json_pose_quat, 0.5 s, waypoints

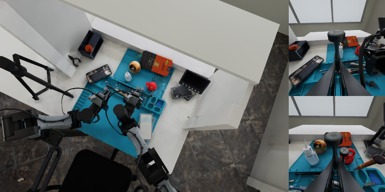R 432 10 100, 98 0 -21, 0 -100 1, 10. L 354 148 136, 97 -15 -18, -15 -99 1, 10. Camera 236 -111 1098, 18 8 -98, 42 -91 0
{"right": {"position": [0.432, 0.010, 0.100], "rotation": [0.005, 0.777, 0.004, 0.629], "gripper": 0.010}, "left": {"position": [0.354, 0.148, 0.136], "rotation": [0.051, 0.767, -0.053, 0.637], "gripper": 0.010}}

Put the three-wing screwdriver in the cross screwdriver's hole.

{"right": {"position": [0.450, 0.014, 0.094], "rotation": [0.001, 0.774, 0.001, 0.633], "gripper": 0.000}, "left": {"position": [0.355, 0.148, 0.136], "rotation": [0.050, 0.767, -0.054, 0.638], "gripper": 0.000}}
